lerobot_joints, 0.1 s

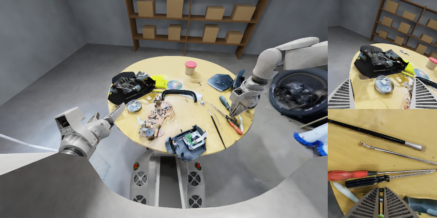R joints 49 -69 -147 -106 7 -8 58, 299 -368 27, 0 1 -100, 93 37 0, 7. L joints 142 -17 -9 -168 -18 32 -10, 213 252 175, 93 -1 -38, 12 -94 33, 119. Base. Head 0 50. Camera -115 23 572, 64 0 -77, 0 -100 0
{"right_j1.pos": 48.9, "right_j2.pos": -69.4, "right_j3.pos": -147.5, "right_j4.pos": -106.1, "right_j5.pos": 7.1, "right_j6.pos": -7.9, "right_j7.pos": 57.8, "right_grip.pos": 6, "left_j1.pos": 141.8, "left_j2.pos": -16.8, "left_j3.pos": -8.8, "left_j4.pos": -168.0, "left_j5.pos": -18.1, "left_j6.pos": 31.8, "left_j7.pos": -10.2, "left_grip.pos": 99, "forward.pos": 0.0, "left.pos": 0.0, "turn_left.pos": 0.0, "pan.pos": 0.0, "tilt.pos": 50.0}

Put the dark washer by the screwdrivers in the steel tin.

{"right_j1.pos": 52.8, "right_j2.pos": -70.5, "right_j3.pos": -147.6, "right_j4.pos": -108.4, "right_j5.pos": 7.1, "right_j6.pos": -8.8, "right_j7.pos": 61.7, "right_grip.pos": 4, "left_j1.pos": 141.8, "left_j2.pos": -16.8, "left_j3.pos": -8.8, "left_j4.pos": -168.0, "left_j5.pos": -18.1, "left_j6.pos": 31.8, "left_j7.pos": -10.2, "left_grip.pos": 99, "forward.pos": 0.0, "left.pos": 0.0, "turn_left.pos": 0.0, "pan.pos": 0.0, "tilt.pos": 49.9}
